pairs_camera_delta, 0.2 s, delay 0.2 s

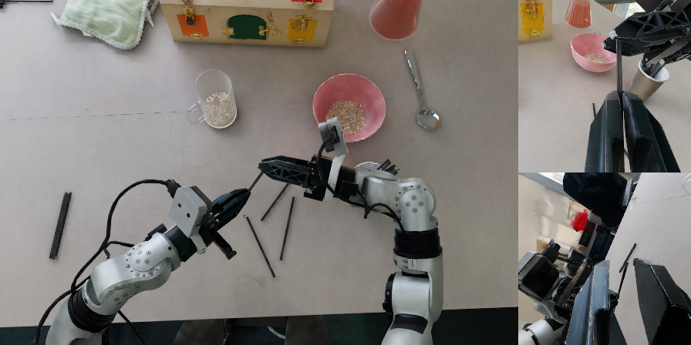R 13 -11 689, -96 -22 15, 19 -14 97, 16. L -25 34 697, 75 -56 36, 67 61 -43, 3. Camera 860, -1 -23 -97

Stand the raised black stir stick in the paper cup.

R: position x=-2 y=+0 z=+1 rotation rx=-0.1 ry=+0.5 rz=-0.1 grip=-16 | L: position x=+0 y=+0 z=+0 grip=-3
